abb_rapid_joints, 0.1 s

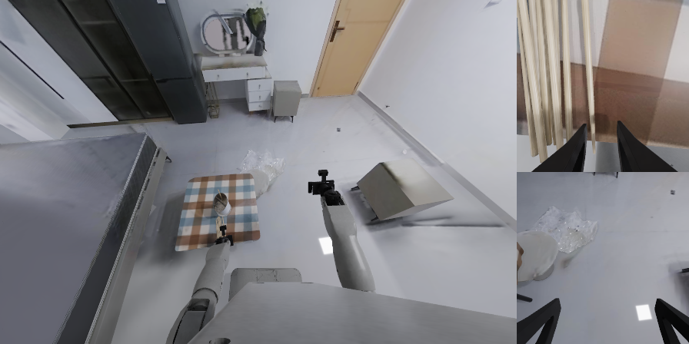R joints 6 -8 -1 97 0 -39 0, 594 -291 418, 78 -8 -62, 0 -99 12, 89. L joints -6 5 -1 -48 17 26 -7, 348 280 22, 27 6 -96, 24 -97 1, 28. Torso joints -275. Base. Camera 159 61 1152, 57 0 -82, 0 -100 0
T_ROB_R: MoveAbsJ [6.1,-7.5,-1.0,96.6,-0.1,-39.1,0.3], vmax, fine, tool0;
T_ROB_R: g_MoveTo 89.3;
T_ROB_L: MoveAbsJ [-5.5,4.5,-0.8,-47.9,17.3,25.6,-7.1], vmax, fine, tool0;
T_ROB_L: g_MoveTo 28.3;
Set_torso [-275.0];
Set_base [0.0,0.0,0.0];

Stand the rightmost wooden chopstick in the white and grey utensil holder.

T_ROB_L: MoveAbsJ [-5.0,4.5,-0.8,-46.8,17.2,25.1,-7.1], vmax, fine, tool0;
T_ROB_L: g_MoveTo 29.2;
